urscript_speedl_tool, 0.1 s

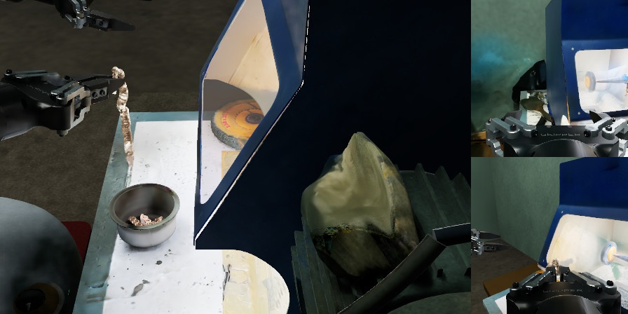R -132 309 565, 58 21 79, 80 0 -59, 7. L -130 326 799, 96 24 -10, -11 1 -99, 103. Camera 546, 0 59 81, 100 0 0

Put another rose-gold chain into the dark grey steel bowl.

speedl(in_tool([-0.070, 0.020, 0.027, 0.00, 0.00, 0.00]), a=5) # right
rq_move(255) # right
speedl(in_tool([0.000, 0.000, 0.000, 0.00, 0.00, 0.00]), a=5) # left
rq_move(0) # left
